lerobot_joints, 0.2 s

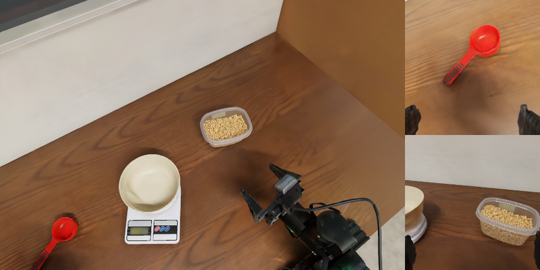R joints -2 2 1 -5 -7 -5, 244 -234 188, 99 10 -10, 11 -99 9, 90. L joints 19 60 29 -11 20 35, 305 297 144, 77 -10 -63, -31 -92 -24, 76. Camera 146 -7 792, 40 -27 -88, -55 -84 0
{"right_j1.pos": -1.6, "right_j2.pos": 1.5, "right_j3.pos": 1.2, "right_j4.pos": -5.1, "right_j5.pos": -7.5, "right_j6.pos": -4.8, "right_grip.pos": 100, "left_j1.pos": 19.2, "left_j2.pos": 60.3, "left_j3.pos": 29.3, "left_j4.pos": -11.0, "left_j5.pos": 20.2, "left_j6.pos": 35.3, "left_grip.pos": 85}

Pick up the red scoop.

{"right_j1.pos": -1.6, "right_j2.pos": 1.5, "right_j3.pos": 1.2, "right_j4.pos": -5.1, "right_j5.pos": -7.5, "right_j6.pos": -4.8, "right_grip.pos": 100, "left_j1.pos": 18.4, "left_j2.pos": 72.3, "left_j3.pos": 43.1, "left_j4.pos": -20.6, "left_j5.pos": 22.0, "left_j6.pos": 47.9, "left_grip.pos": 79}
